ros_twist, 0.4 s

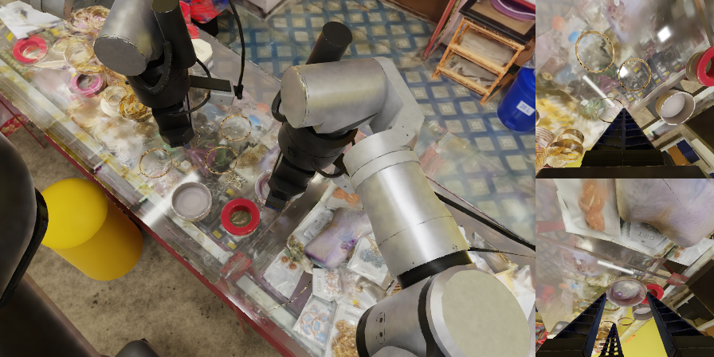R 397 -5 69, -7 16 -98, -93 -37 0, 73. L 365 191 41, 5 -12 -99, -62 -78 7, 1. Camera 151 -191 697, 35 30 -89, 65 -76 0

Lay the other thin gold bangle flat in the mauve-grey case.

right_twist: {linear: {x: 0.000, y: 0.000, z: 0.000}, angular: {x: 0.00, y: 0.00, z: 0.00}}
right_gripper: {position: 0.062}
left_twist: {linear: {x: -0.133, y: -0.168, z: 0.066}, angular: {x: -0.38, y: 0.23, z: 0.74}}
left_gripper: {position: 0.000}
